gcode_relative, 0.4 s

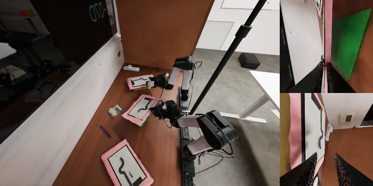R 348 -379 107, 76 -60 -26, 14 -24 96, 40. L 278 2 137, 83 -38 -40, -37 16 -92, 6. Camera 257 492 835, 15 -67 -73, -98 -21 0

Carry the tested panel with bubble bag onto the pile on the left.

T1 G91 G1 X0.0 Y0.0 Z0.0 A0.0 B0.0 C0.0 S40.0
T2 G91 G1 X6.5 Y9.7 Z0.5 A0.1 B0.0 C2.4 S0.0
